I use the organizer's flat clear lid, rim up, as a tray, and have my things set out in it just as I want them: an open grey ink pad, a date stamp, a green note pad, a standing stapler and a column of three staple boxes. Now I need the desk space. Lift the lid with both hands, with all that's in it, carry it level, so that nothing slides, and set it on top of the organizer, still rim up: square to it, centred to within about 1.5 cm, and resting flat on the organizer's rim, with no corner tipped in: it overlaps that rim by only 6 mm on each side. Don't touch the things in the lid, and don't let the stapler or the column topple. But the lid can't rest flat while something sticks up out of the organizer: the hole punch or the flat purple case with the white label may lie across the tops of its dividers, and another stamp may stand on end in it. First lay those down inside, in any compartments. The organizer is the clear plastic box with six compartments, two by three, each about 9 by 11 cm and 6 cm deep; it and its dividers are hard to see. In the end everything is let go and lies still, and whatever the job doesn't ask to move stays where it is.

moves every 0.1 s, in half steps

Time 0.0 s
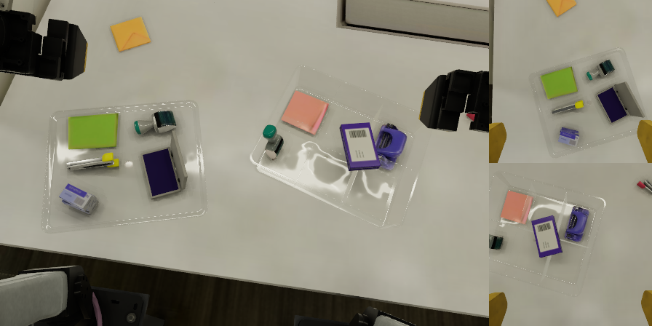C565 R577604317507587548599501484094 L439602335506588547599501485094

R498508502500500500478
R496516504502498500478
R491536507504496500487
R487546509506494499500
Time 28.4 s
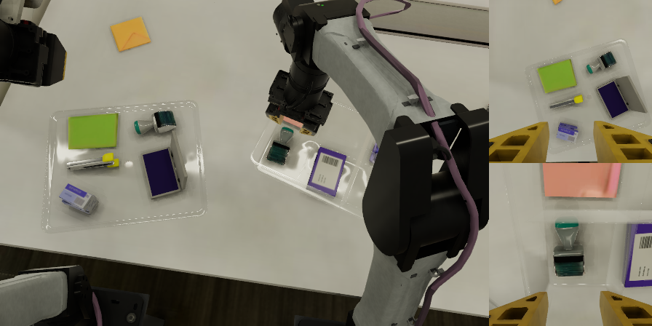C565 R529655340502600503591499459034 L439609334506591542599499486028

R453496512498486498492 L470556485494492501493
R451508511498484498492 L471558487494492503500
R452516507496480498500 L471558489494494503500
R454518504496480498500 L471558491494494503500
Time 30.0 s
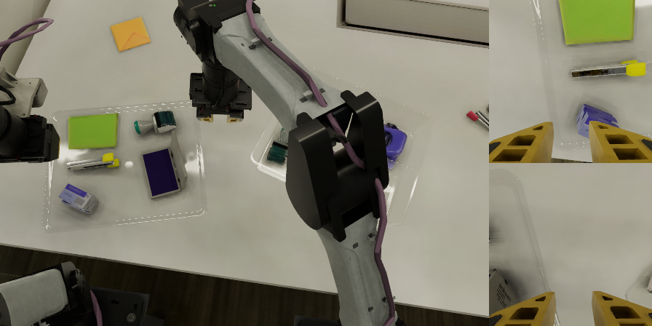C565 R496661345500600505600500501025 L422653322501599517600498504025

R460534506496480496500 L466570485488494503500
R468538503496484496500 L469568487488494503500
R474540502496488496500 L473562489488494503500
R480536504498492498500 L477550490490496503500
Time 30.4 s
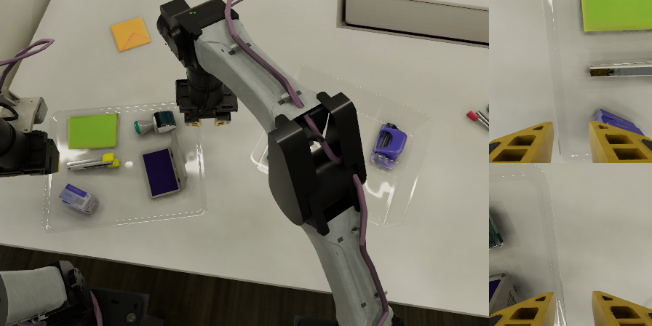C565 R491665345501600503600499508025 L419663320501599511600499507025

R482532506500494498500 L479540490492496503500
R485528509 L481534488492498503500
R485526509 L485530487492498501500
R485526511 L489526487492498501500
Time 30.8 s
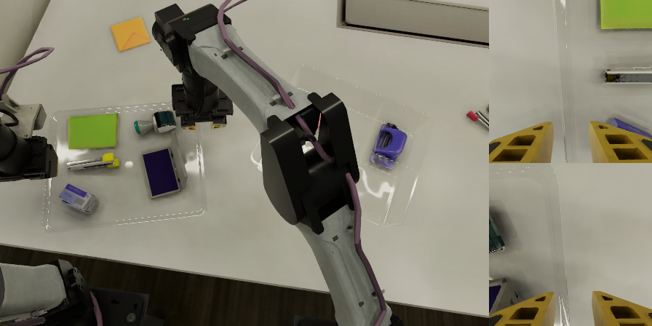C565 R489668345501600502600499510025 L416667319500600509600500509025

R487524511502496500500 L491524485492498501500
R489520511 L493520485494498501500
R489520509 L493520485492498501500
R489522509 L493522485492498499500
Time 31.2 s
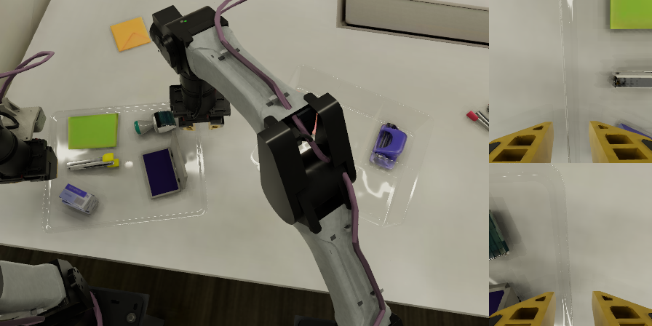C565 R488669345501600503599499510025 L415669319499600509599500510025

R491524507 L493522485492498499500
R493522507 L495518484492498499500
R493518509 L497512486494500499500
R495516509 L499508486494500499500
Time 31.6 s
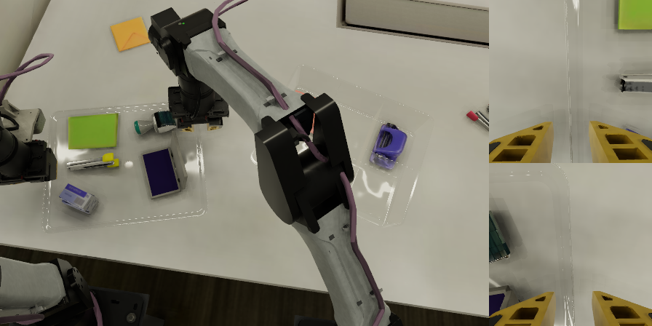C565 R488670345501600503599499510025 L415671319499600508599501511025

R495516507 L499508486494500499500
R495514507 L500508484494500499500
R497512506 L500508484492500499500
R499506506 L501506486494500499500
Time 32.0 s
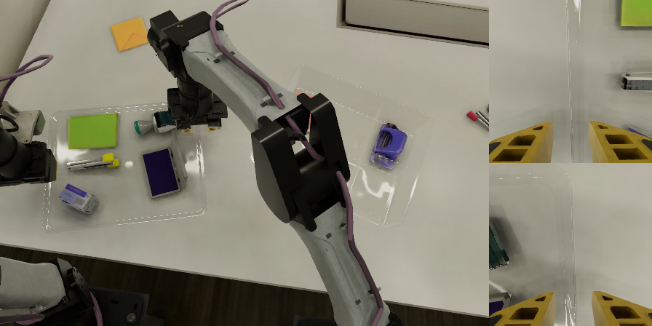C565 R487672346501600503599499511025 L414671319499600507599500511025

R500502504 L501504490
R500498504 L501502492
L501502494
L502502496
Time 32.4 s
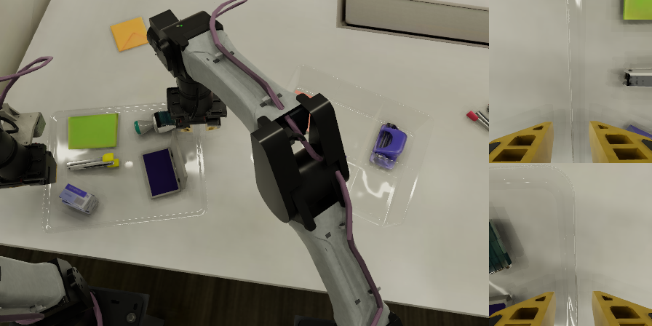C565 R487672346501600503599499511025 L414672318499600506599500511025

hold
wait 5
R502508498 L500506500
R502512498 L500510502
R502522498 L500520504
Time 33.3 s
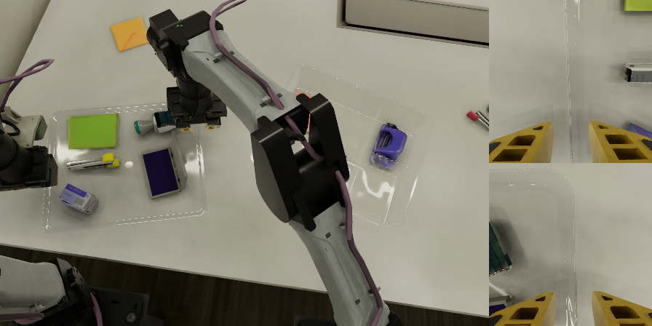C565 R487672347501600504599499511025 L415673317500600504599500511025

R502532498 L499524508
R502534498 L497522510
R502530500 L497518512
R502528500 L495514515506500503500
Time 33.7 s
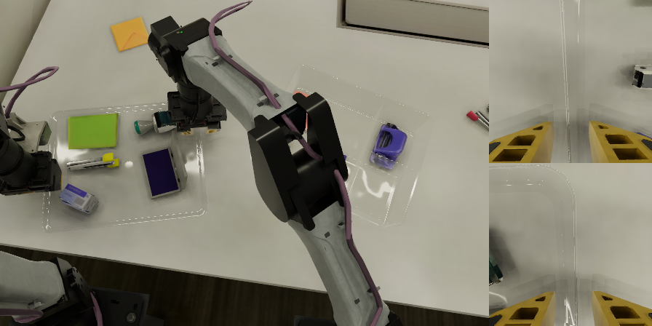C565 R487675347501600504599499511025 L415677316501600503599499511025

R502526498 L495516515
R502524498 L497512512
R502524498 L497512512
R504522498 L497512512
